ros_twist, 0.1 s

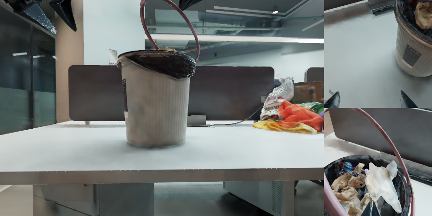R 447 -49 384, 85 40 -35, 42 -91 0, 0. L 392 249 309, 77 -21 -60, -27 -96 0, 60. Camera -33 -7 122, 100 2 -2, 2 -100 0

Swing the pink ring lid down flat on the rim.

right_twist: {linear: {x: -0.039, y: 0.087, z: -0.098}, angular: {x: 0.00, y: 0.00, z: 0.00}}
right_gripper: {position: 0.000}
left_twist: {linear: {x: 0.000, y: 0.000, z: 0.000}, angular: {x: 0.00, y: 0.00, z: 0.00}}
left_gripper: {position: 0.062}
